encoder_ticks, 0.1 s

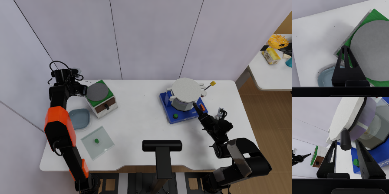R joints 5 89 -9 -78 18 58, 341 -242 155, 91 40 -10, 12 -48 -87, 35. L joints 12 108 -104 41 -19 19, 457 371 183, 65 -16 -75, -24 -97 0, 0. Camera -81 49 943, 53 -2 -85, -1 -100 2
2109,3058,1947,1161,2256,2709,35,2182,3280,870,2510,1836,2263,0

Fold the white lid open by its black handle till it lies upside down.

2119,3073,1927,1167,2247,2710,34,2182,3280,870,2510,1836,2263,0
